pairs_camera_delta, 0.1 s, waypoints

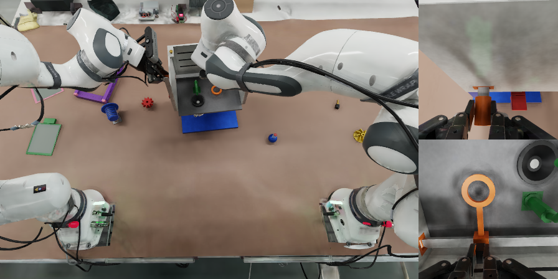R 20 -277 846, 0 9 100, -99 11 -1, 12. L -175 -248 861, 51 23 83, 13 93 -33, 22. Camera 935, -1 -35 -94

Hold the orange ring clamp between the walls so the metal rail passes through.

R: position x=+0 y=-1 z=-1 rotation rx=+0.1 ry=-0.2 rz=+0.1 grip=-11 | L: position x=+17 y=-2 z=+1 rotation rx=-0.5 ry=-0.5 rz=+0.0 grip=-22
